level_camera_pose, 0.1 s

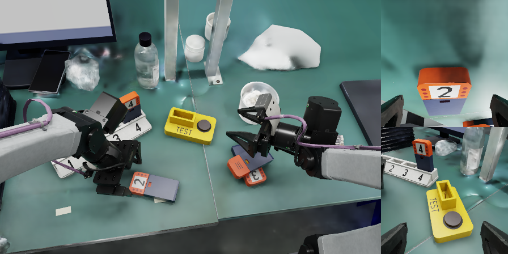R 160 577 360, -86 28 43, 45 0 89, 66. L -86 665 250, 42 91 -5, 20 -3 98, 78. Camera 707, 7 86 51, 100 -8 0
R540644340414528543545500589066 L478666312542591495520497598078

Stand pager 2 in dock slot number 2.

L481669312543590494520498598078
